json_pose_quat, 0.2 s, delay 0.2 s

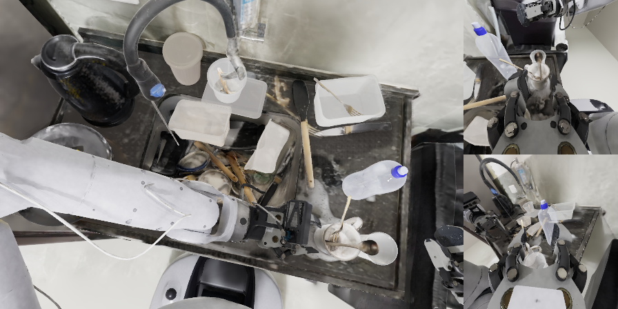R 310 -362 330, 78 63 -2, 60 -75 -29, 50. L 262 -143 290, 2 -96 -27, -100 -2 1, 39. Camera 245 19 859, 26 5 -96, 20 -98 0
{"right": {"position": [0.310, -0.362, 0.330], "rotation": [0.330, -0.700, -0.135, -0.619], "gripper": 0.050}, "left": {"position": [0.262, -0.143, 0.290], "rotation": [0.425, 0.570, -0.557, 0.429], "gripper": 0.039}}

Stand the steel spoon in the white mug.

{"right": {"rotation": [0.329, -0.700, -0.134, -0.619]}, "left": {"position": [0.264, -0.132, 0.295], "rotation": [0.423, 0.564, -0.570, 0.423], "gripper": 0.040}}
